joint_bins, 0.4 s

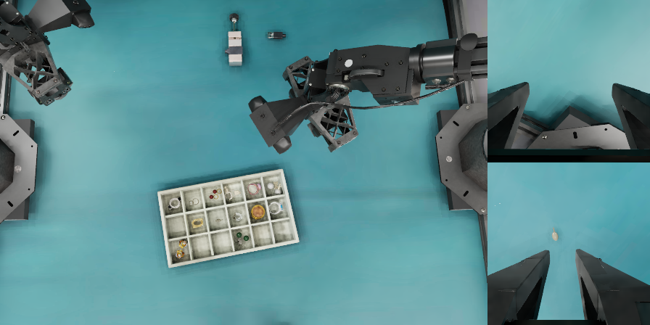R joints -13 6 30 0 51 -41, 74 -132 60, 1 4 -100, 87 49 2, 18. L joints 43 -22 49 0 64 7, 139 314 109, -1 1 -100, -81 -59 0, 63. Camera -152 -8 794, 20 0 -98, -2 -100 0

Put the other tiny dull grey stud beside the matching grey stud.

128 131 128 129 126 128 71 128 128 128 128 128 128 254
